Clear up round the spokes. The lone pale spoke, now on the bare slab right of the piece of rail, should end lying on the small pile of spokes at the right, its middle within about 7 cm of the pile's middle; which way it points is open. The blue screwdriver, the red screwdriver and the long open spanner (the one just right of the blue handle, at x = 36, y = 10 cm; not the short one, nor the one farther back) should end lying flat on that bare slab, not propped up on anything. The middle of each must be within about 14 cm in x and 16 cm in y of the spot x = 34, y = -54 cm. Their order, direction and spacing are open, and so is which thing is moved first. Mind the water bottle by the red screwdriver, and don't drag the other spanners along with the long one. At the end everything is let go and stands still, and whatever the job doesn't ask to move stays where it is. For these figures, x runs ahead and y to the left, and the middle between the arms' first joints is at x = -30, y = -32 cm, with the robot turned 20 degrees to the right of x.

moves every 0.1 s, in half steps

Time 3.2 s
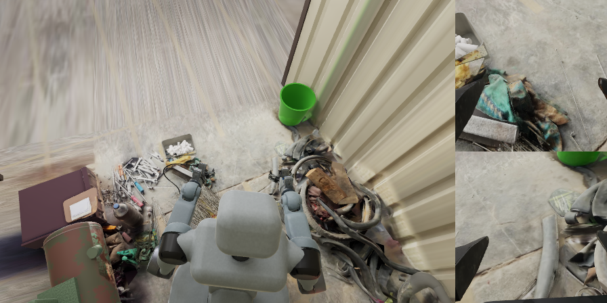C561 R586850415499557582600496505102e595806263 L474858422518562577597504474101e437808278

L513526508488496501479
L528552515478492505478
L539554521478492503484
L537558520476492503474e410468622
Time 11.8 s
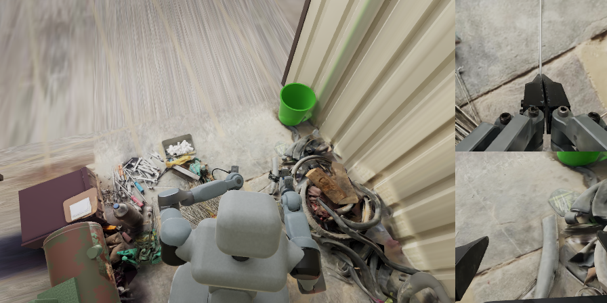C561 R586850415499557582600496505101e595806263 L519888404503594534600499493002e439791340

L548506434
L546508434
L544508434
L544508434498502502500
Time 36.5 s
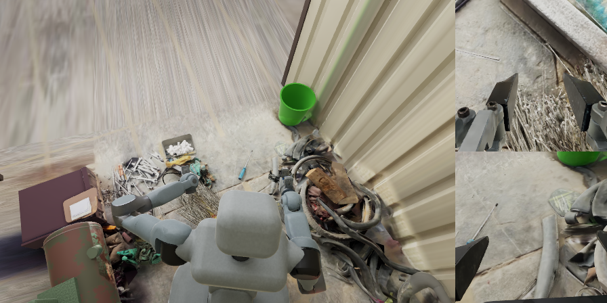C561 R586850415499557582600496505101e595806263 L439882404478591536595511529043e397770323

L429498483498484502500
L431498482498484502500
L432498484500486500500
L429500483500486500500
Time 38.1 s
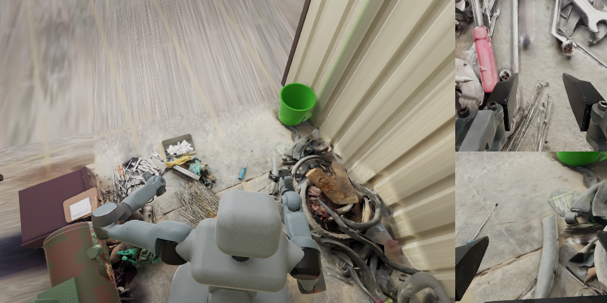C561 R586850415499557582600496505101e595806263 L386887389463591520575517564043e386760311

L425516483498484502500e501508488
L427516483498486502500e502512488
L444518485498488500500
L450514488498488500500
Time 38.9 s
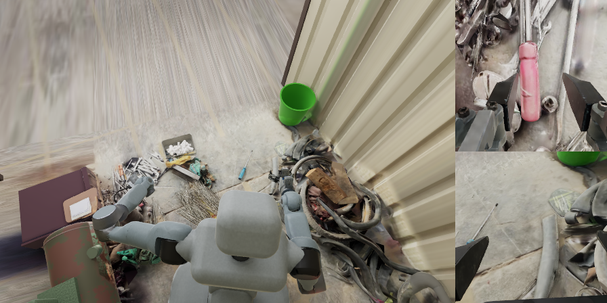C561 R586850415499557582600496505101e595806263 L366892384460591512565519574043e386762309

L486504498500496500500
L483504496
L486504498
L486506498500496500500
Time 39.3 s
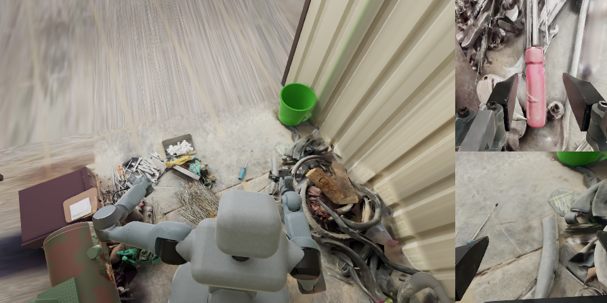C561 R586850415499557582600496505101e595806263 L364893384459591511564519575043e386762309

L486506498
L490504499
L494500501
hold
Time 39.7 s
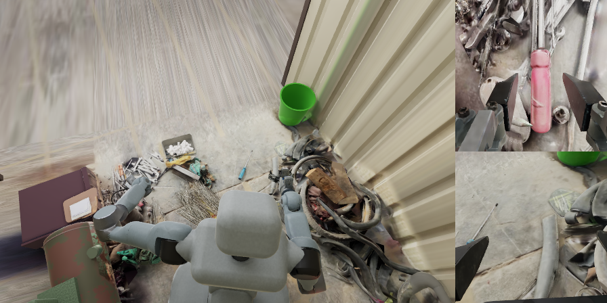C561 R586850415499557582600496505101e595806263 L362894383459591511562520576043e387763309

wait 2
L498518498
L498532496
L499536490
L495530491
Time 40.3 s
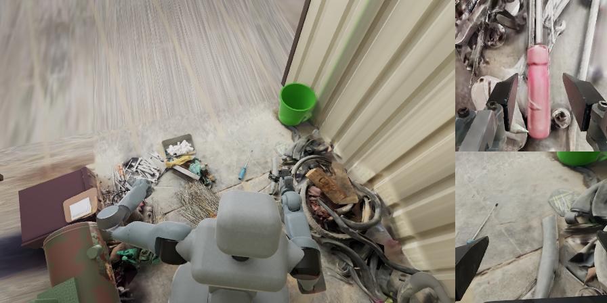C561 R586850415499557582600496505101e595806263 L362899382459591511563519576043e389766310

L493524493
L496514497
L498510496
L498512498
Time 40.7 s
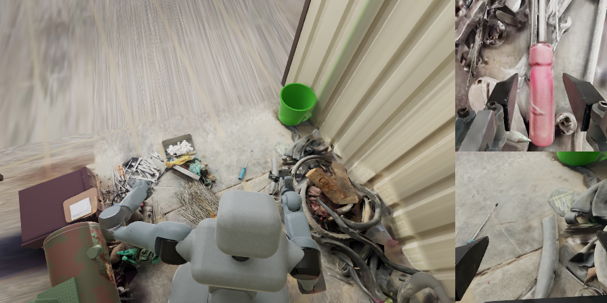C561 R586850415499557582600496505101e595806263 L361902382459591511562519576043e390768310

L500516496
L498516496
L496510499
L498508498
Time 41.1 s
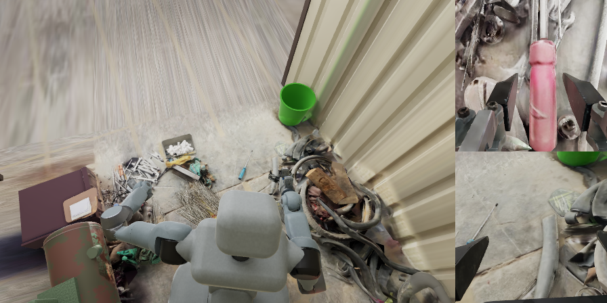C561 R586850415499557582600496505101e595806263 L361904381459591511562519576043e391770311

L500506500
L502504500500500500460
L500502500500500500460
L500502500500500500470
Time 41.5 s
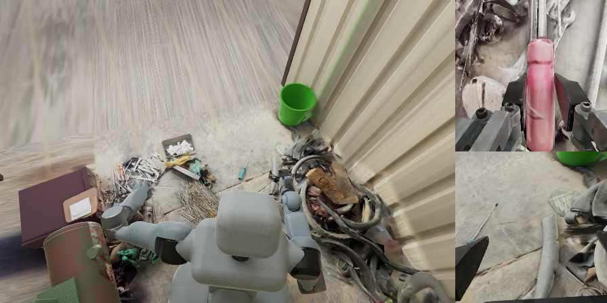C561 R586850415499557582600496505101e595806263 L361905381459591511562519576025e391770311

L500502500500500500476
L500502500500500500476
L500502500500500500476
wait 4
L485480524
L470460548
L482426569
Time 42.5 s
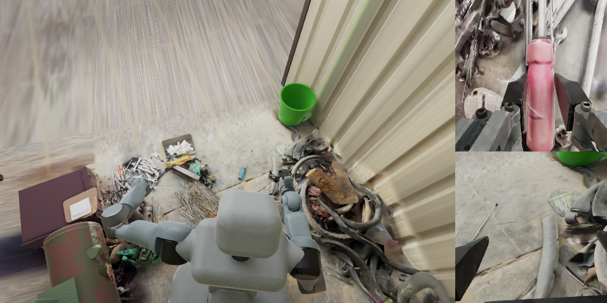C561 R586850415499557582600496505101e595806263 L358900386460591510563520575025e391769313

L499404575
L544410577502506500490
L574424574504512500490
L585456550502516498490
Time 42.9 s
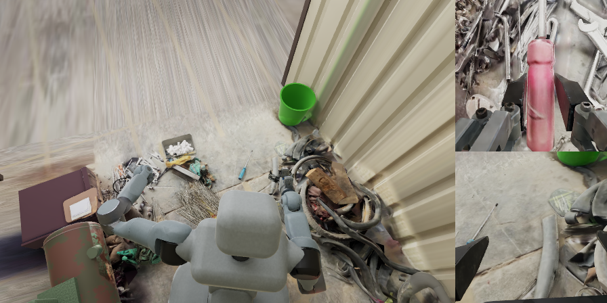C561 R586850415499557582600496505101e595806263 L364885397459590511564520574025e389764316

L581478532502518498490
L573488521500516500490e505512495
L575492517500516500490e508516497
L581496516502516498490
